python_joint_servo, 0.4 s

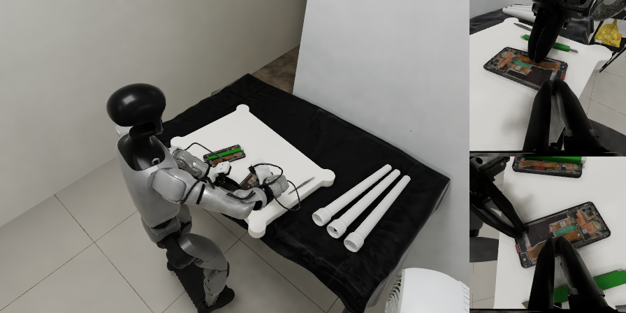R joints -58 -51 70 37 38 -5 64, 314 -115 62, 3 67 -74, 100 -5 0, 0. L joints -16 15 -49 -15 -22 38 9, 252 -87 58, 57 -68 -45, -77 -64 -1, 0. Camera -189 -674 1015, 40 55 -73, 81 -59 0
right.servo_j([-1.010, -0.893, 1.228, 0.640, 0.656, -0.083, 1.118])
right.gripper.move(0.000)
left.servo_j([-0.281, 0.258, -0.862, -0.268, -0.387, 0.664, 0.151])
left.gripper.move(0.000)

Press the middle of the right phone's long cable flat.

right.servo_j([-0.991, -0.866, 1.233, 0.692, 0.645, -0.115, 1.111])
left.servo_j([-0.284, 0.259, -0.858, -0.267, -0.399, 0.686, 0.147])
